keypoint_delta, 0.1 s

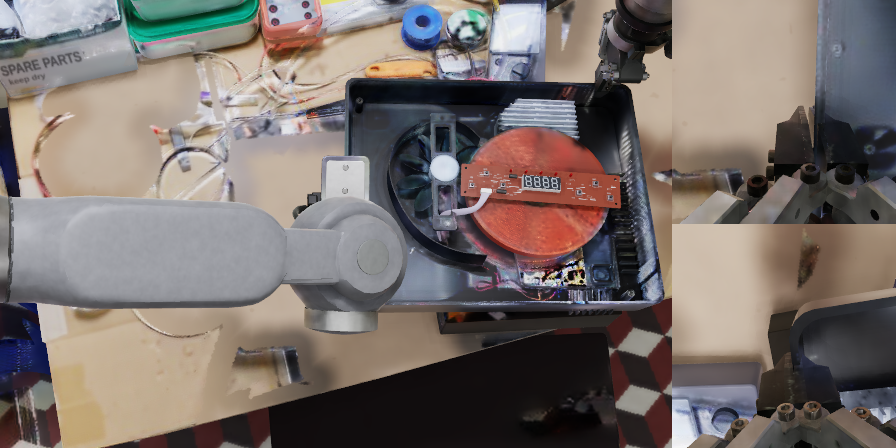R 319 914 530, -1 100 0, -1 0 -100, 4. L 7 914 310, 0 95 31, 100 1 -1, 4. Camera 1028, 0 93 36, 100 0 0

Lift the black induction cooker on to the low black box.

R506504514501500495504500504 L529502488493500501502500498
